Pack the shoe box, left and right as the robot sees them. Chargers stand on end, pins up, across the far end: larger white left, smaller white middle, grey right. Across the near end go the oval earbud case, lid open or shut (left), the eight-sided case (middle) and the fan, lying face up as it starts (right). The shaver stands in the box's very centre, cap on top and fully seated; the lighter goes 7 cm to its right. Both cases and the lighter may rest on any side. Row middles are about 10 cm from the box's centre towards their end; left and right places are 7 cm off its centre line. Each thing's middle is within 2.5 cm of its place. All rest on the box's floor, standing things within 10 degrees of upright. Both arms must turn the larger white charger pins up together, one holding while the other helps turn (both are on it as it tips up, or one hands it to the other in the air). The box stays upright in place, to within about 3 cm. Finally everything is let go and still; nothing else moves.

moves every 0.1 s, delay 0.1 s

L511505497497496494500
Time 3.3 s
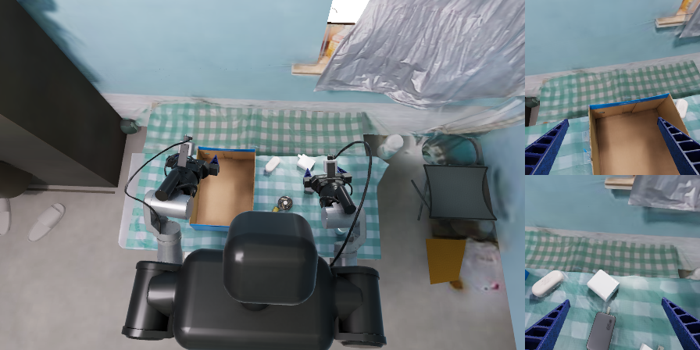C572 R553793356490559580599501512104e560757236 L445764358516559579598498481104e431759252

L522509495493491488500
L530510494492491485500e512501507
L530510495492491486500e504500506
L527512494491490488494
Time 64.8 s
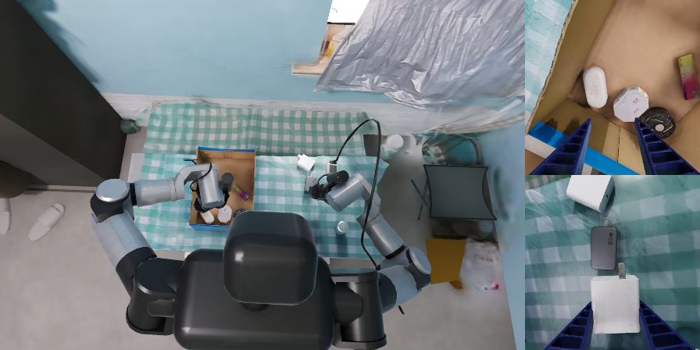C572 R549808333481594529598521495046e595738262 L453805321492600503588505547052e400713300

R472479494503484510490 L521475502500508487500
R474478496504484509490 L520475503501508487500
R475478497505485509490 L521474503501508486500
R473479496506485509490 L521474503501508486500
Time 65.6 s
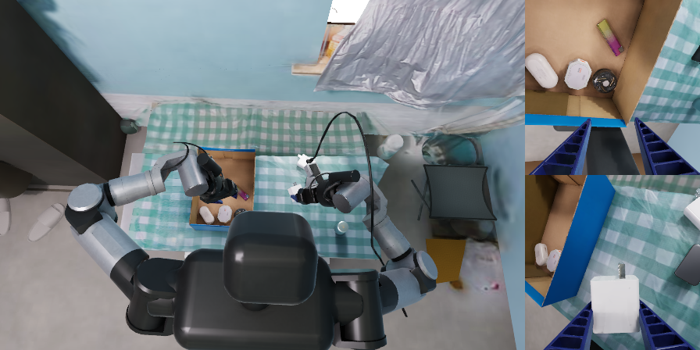C572 R525791329444579525580542543046e598736259 L471784323532595500592469525052e391705295

R474479495509488510490 L520475502503507487500e494502493
R474479495509487509490 L520475503503507487500
R472479495510488509490 L520474503503507487500
R472478496511489510490e493509495 L519475505504506487500
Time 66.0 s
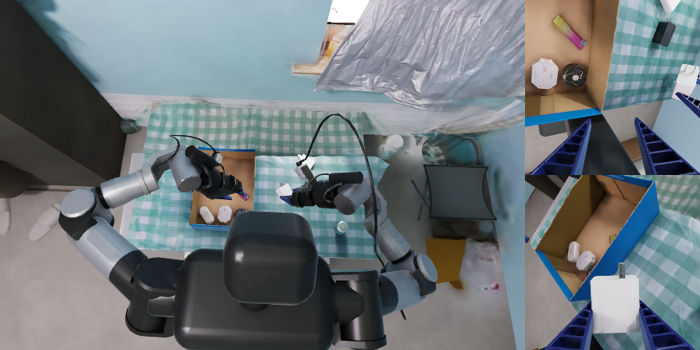C572 R514782327430567524564544563046e597738258 L480774323550587499586451512052e389705293

R472478494511489511490 L518475505504506487500
R473478495511490511490 L518475504504505486500
R473479494512490510490 L519475505504505486500
R473478494512491510490 L518476505504505487500
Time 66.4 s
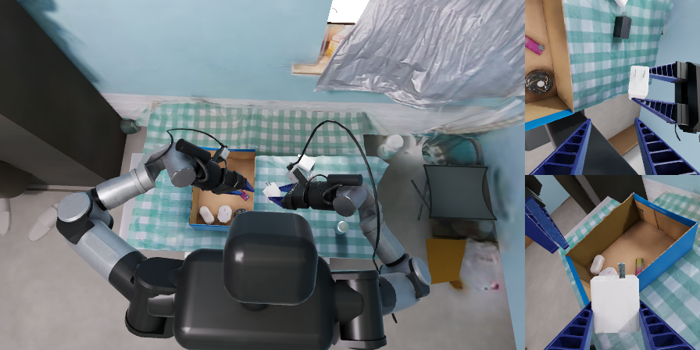C572 R503773325417552522546540579046e594741256 L488764324566575498575434501052e388706291

R484487496507495506490 L511485504503503492500
R495497498 L503495502
hold
hold
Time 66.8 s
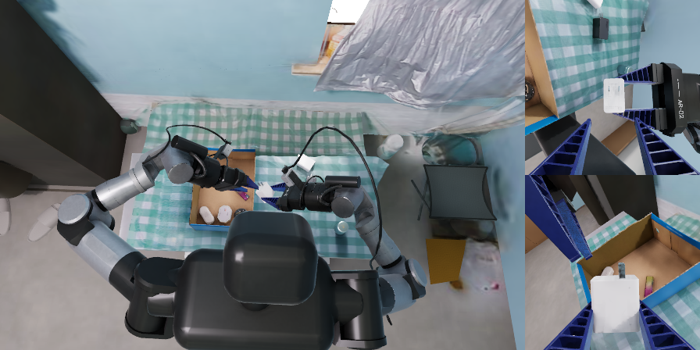C572 R499770324414546521541537583046e593742255 L490760325571571498571429497052e389708291

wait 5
L510510500
L521520500
L521521498
L516517500
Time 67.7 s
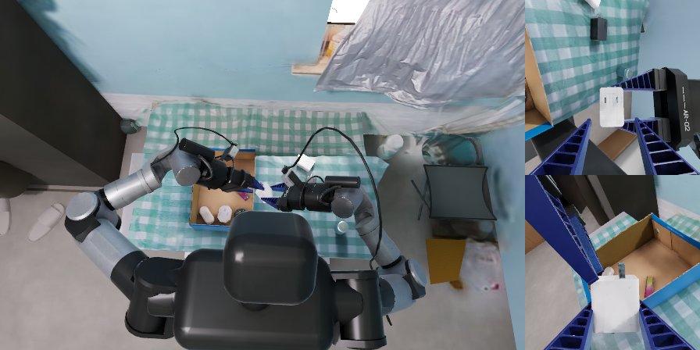C572 R499770324414546521540537584046e593742255 L497766325571570498570429498052e392712293

L512514500
L510511499
L505506500500500501460
L501502500500500501460
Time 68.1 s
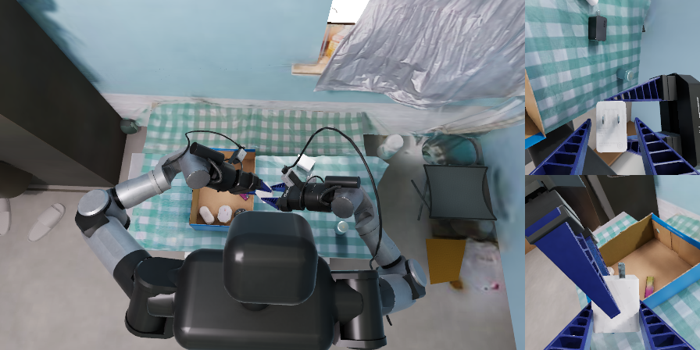C572 R499770324414546521540537584046e593742255 L501770325571570498570429498038e395715295

L499501500500500500463
L500500500500500500473
L500500500500500500473
L500500500500500500473
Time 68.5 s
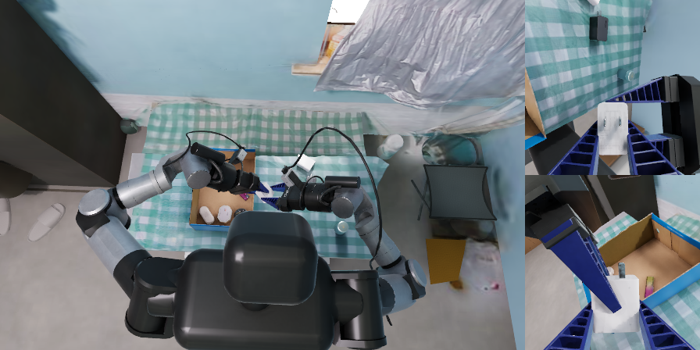C572 R499770324414546521540537584046e593742255 L501770325571571498571429498028e395715295

R501499500500500500527 L499500501
R502498500499500500527 L498500501
R505497500500500500523 L496501504
R509497500500500500505 L494502506
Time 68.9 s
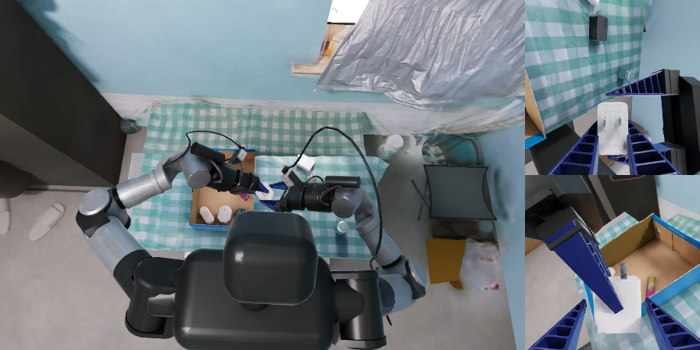C572 R499769324413545521540537584072e594741255 L501770325571570497570429498028e395715295

R517494498500500499500 L487503512502499502490
R524492497500501497500 L482504516502499503490
R529501505501502494500 L480512520504498507490
R531511512501502491500 L480519521507497510490
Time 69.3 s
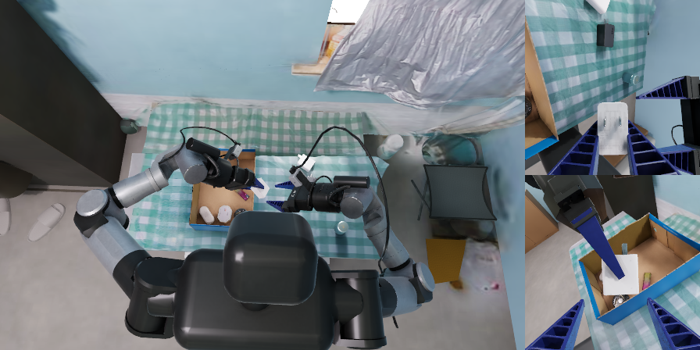C572 R506767323415547522541536584072e597739253 L496772330568573500573432497028e395714295

R528513514500502492500 L483518515506498510490
R523517518501503492500 L484518514506498509490
R521523521501503491500 L483520517507497510490e503504501
R518522519501502492500 L483520515506497510490e503506500
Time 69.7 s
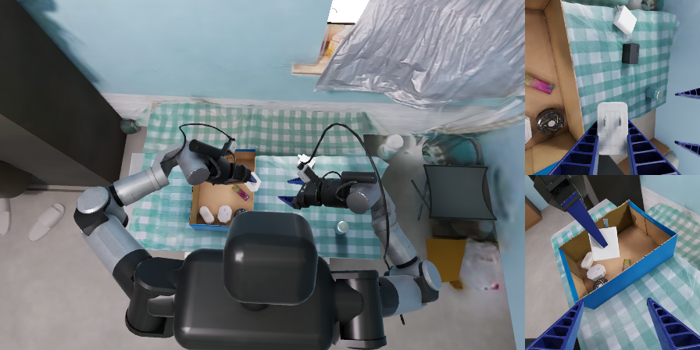C572 R516773329421556525548530583072e599736255 L489779338557581511582443493028e395713296

R516523519501502492500 L486519514506498509490
R516526521500503491500 L484521515506497510490
R514524519500503492500 L485520513506497509490
R514524519501502492500 L485520514506498509490
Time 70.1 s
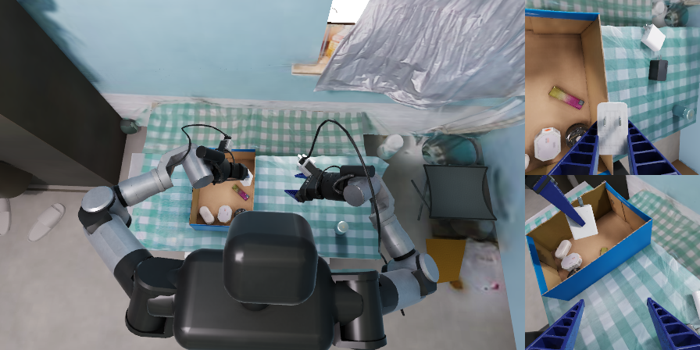C572 R523784338431566528554522581072e598736260 L481788345543587523590457492028e397715297

R514526521501502492500 L484522515506498510490
R513524520501503492500 L485521514506498510490
R514524520501503492505 L485520514506498509490
R514525521501503492505 L484521515507497510490
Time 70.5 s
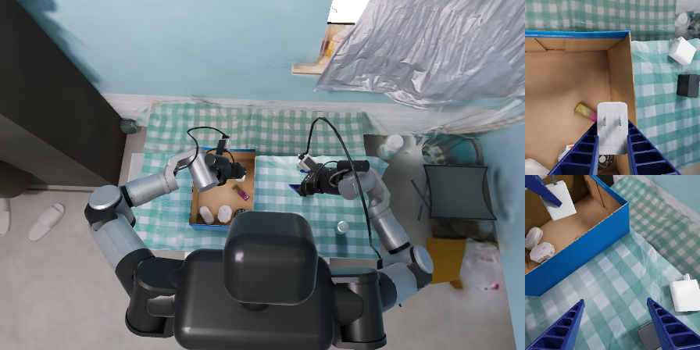C572 R528794346440573532559514580074e595737265 L475797352531589533595471491028e400718298

R514524520501503492500 L484521514506497510490
R514524520501502492500 L485522512505498509490
R515525521501502492500 L483523514507497510490
R514523520500503493500 L484523512506497509490e511518497
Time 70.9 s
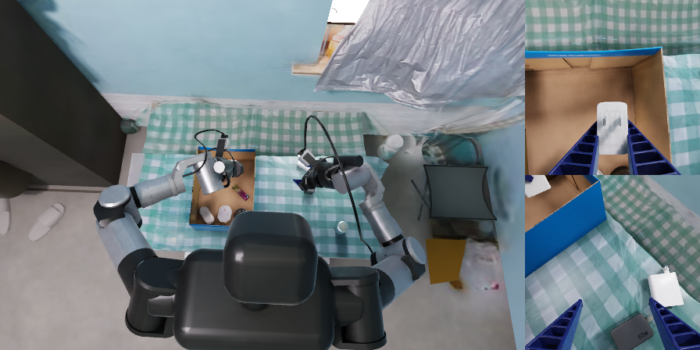C572 R534804355449579535562505578076e591738271 L469805359516588544599485493028e404722298

R514523520501503492505 L486524510505497509490e513519496
R515524521501503492505 L484524513506497510490
R514523518501502493500 L487524510506498509490
R510514511501502495500e489504506 L490516504503498505490
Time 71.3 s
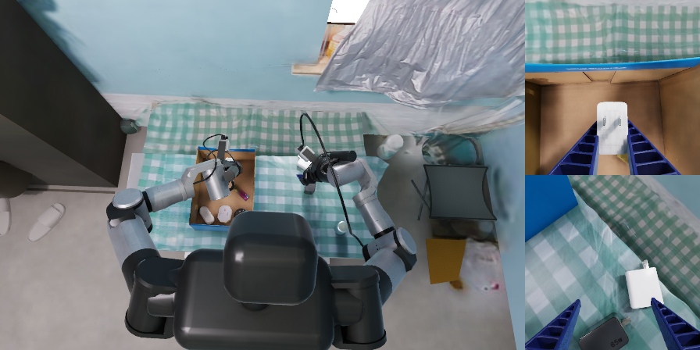C572 R539813363459583538565497576081e586739276 L464814365504585553600499495028e409728297

R507511508500502496500 L494515501
R508511509500502497500 L496516503
R509510510500501496500 L496517501
R507509508500501496500 L496514500
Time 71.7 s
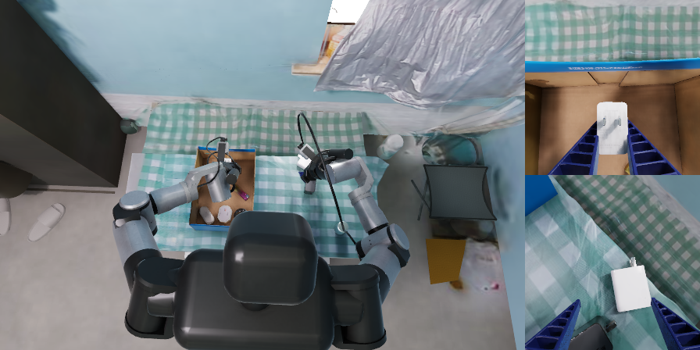C572 R542818366464585539566494575081e582739279 L462820366503585553600499496028e412731297

R505507507 L497511500
R505507504500501498500 L497510500
R505505504 L498508501
R503504504500501499500 L498507500
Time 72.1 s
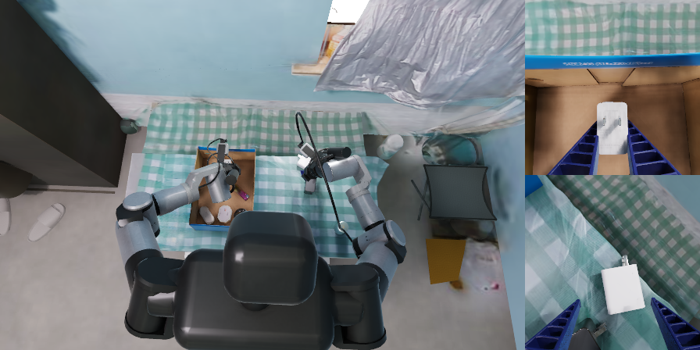C572 R543820368467586540567492574081e580739281 L462823366502585553600499496028e413732296

R504504504500501498500 L498507500
R504505503 L498507499
R504504503 L498506499
R503503501 L499504499
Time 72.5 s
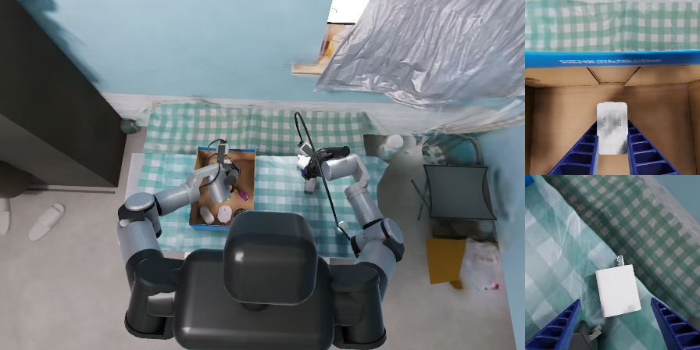C572 R544821370468586540567490574081e579739282 L462825367502585553600499496028e414733296

L499503500
L499502499
hold
hold
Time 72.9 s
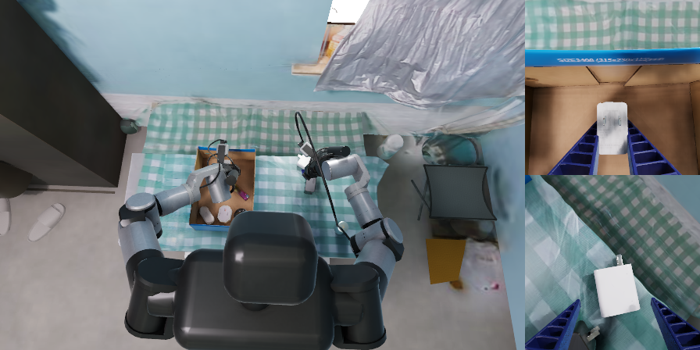C572 R545822370469586540567490574081e577739283 L461826366502585553600500496028e415733296

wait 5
R498511504 L500500500500500500514
R496523507 L500500500500500500512
R496523505 L500500500500500500510
R499518504
R500509503500501499460
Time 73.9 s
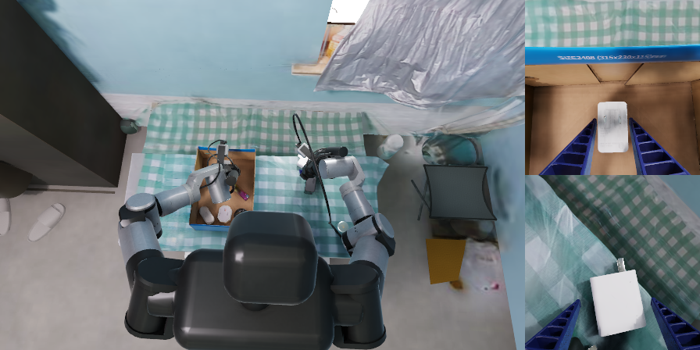C572 R543829372468586540567490574081e573740286 L461826366502585553600500496039e414733296

R501503500500501499460
R500500500501500500460
R500500500500500500460
R501500500500500500460
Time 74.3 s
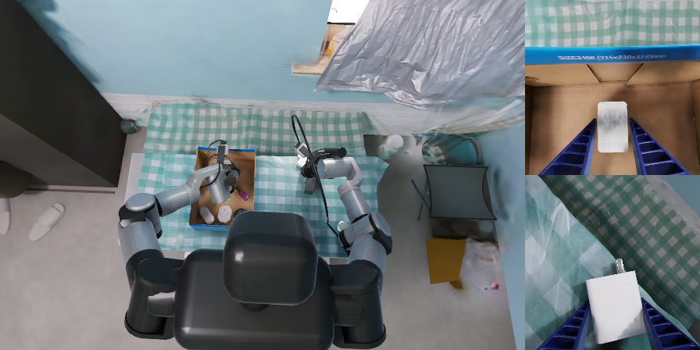C572 R543831373469586540567490573056e571740286 L461826366502585553600500496039e414733296

R501500500500500500460
R494481499500500502490 L500485497
R488463497500500504490 L500470493
R476452498502500510490 L502458493
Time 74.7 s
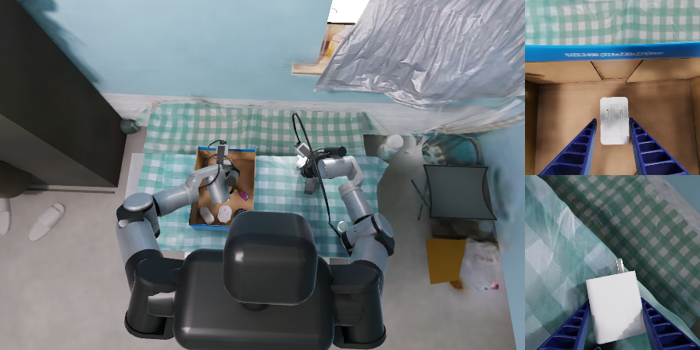C572 R540824372467586540568492573056e574740284 L460821365501585553600501496039e411731296

R467452494502500515490 L503453492
R464454492502500516490 L503451492
R463455492502500516490 L503451491e485486499
R478474495501500509490 L503470495e492494498
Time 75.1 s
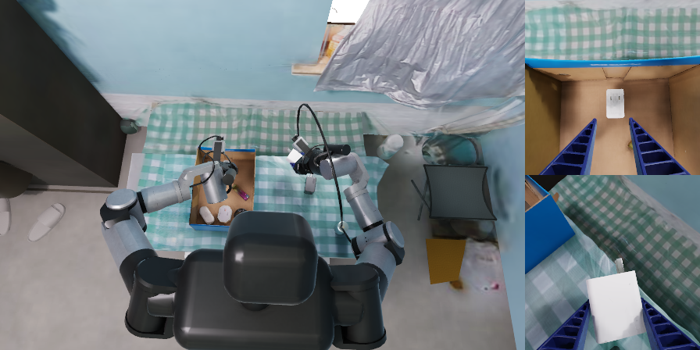C572 R527807369451577542569504573056e580740280 L460804361501585553600501496039e405725297

R495492499 L503491499
R502500500
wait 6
R491493498500500504490 L503489500495502494500
R483486496500500507490 L507478501491503488500
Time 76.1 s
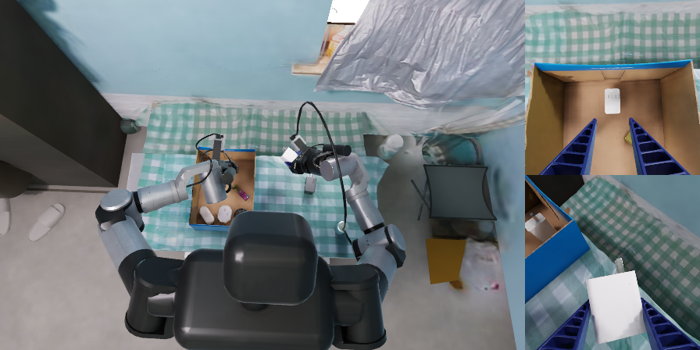C572 R523802368446573542568508573056e581741278 L462799358506587548600496495039e402722296

R475481494500499509490 L507467508492503486500
R470478493500498510490 L508470505491504486500
R469477493500499511490 L506470507491503486500
R469477492500499511490 L506470507491502486500
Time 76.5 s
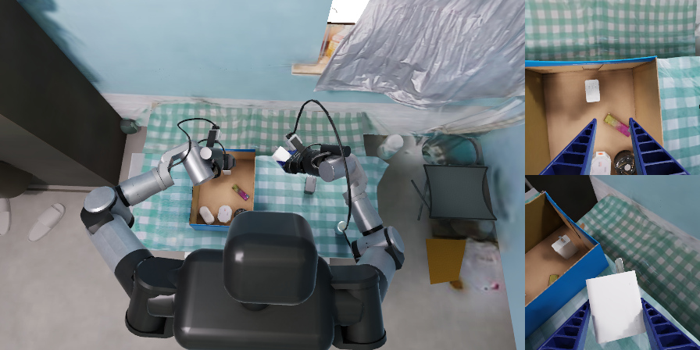C572 R512793366436565542566517573056e580742277 L466787358527590533596474491039e397715297

R469477492500499511490 L505470507492502486506
R468476493501499511490 L505471506491503486506
R469475493501499511490 L505472506491503486508
R469476492500499511490 L506471506491502486505e507503505
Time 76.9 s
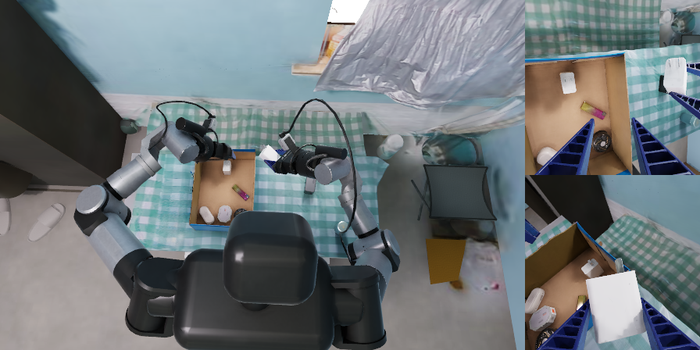C572 R500784363427554541561526574056e577745275 L469775359547586518588454491047e397711298

R469476493500499512490 L508472504490502486507e511505507
R469476493500498512490 L508472504490503485505
R470476493500498511490 L507472505491503485500
R470475493500499511490 L507472505491502485500
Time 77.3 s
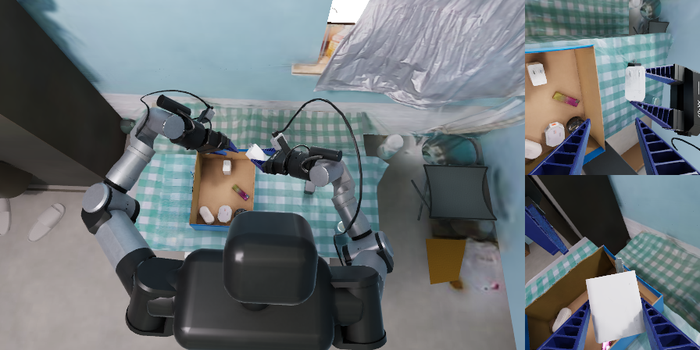C572 R488774360418542540555536576056e573747275 L473764359565576502576435495054e401712301

R481485496500499507490 L504484504495501492500
R494495498 L501495504
hold
hold
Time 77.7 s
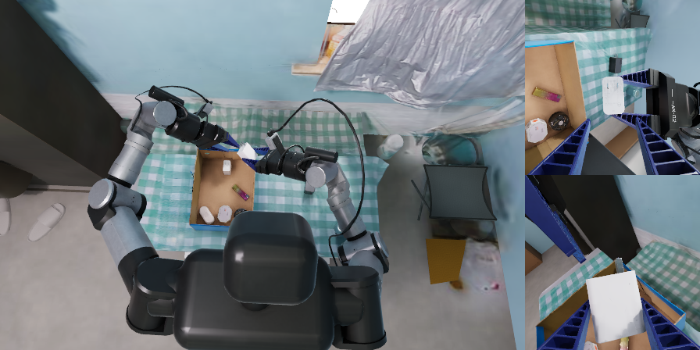C572 R483771359416537539552539576056e571748274 L474760360570571498571429498054e404712303

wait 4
L509508500
L516515500
L516516499
L511514499
L509511499
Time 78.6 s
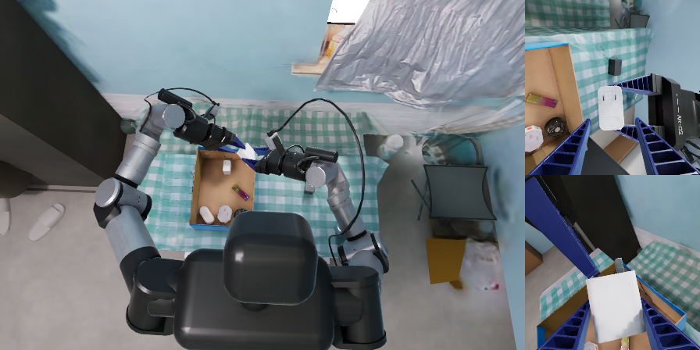C572 R483770359415537539552539576056e571748274 L480765360571571498571429497054e407714304

L508510499
L506508500
L504507499
L504506500
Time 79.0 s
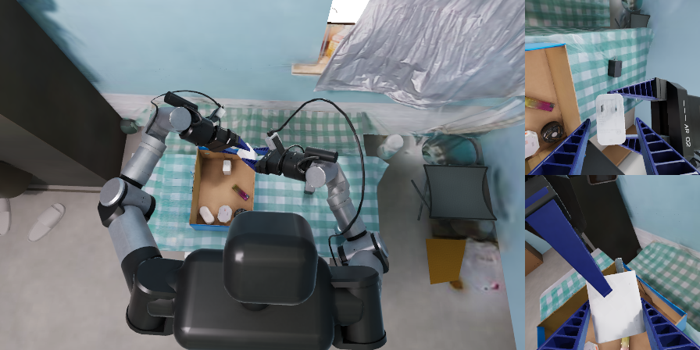C572 R483770359415537539552539576056e571748274 L483768360571571498571429497054e409716304

L504506499
L504505499
L504505500
L503504499
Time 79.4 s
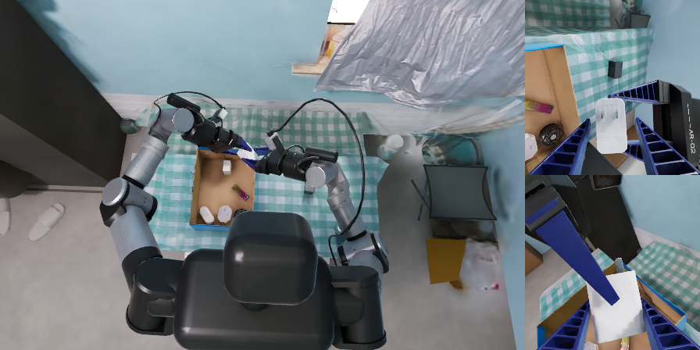C572 R483770359415537539552539576056e571748274 L484769360571571498571429497054e410716305

L501503500499499500460
L500501500499499500460
L500501500500500500461
L500500499500500499472
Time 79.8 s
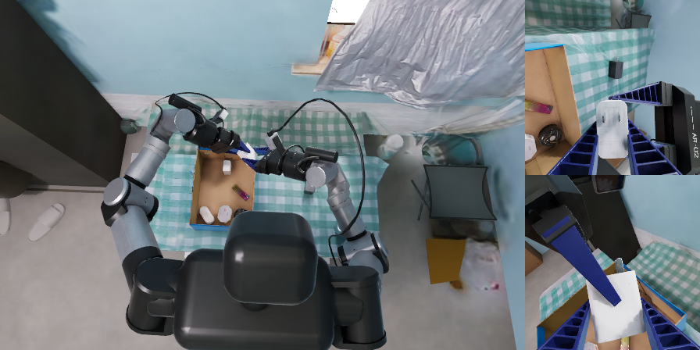C572 R483770359415537539552539576056e571748274 L485770360570571498571430498029e410717305

L500500499500500499472
L500500499500500500472
hold
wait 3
R501500500500501500526 L499500500
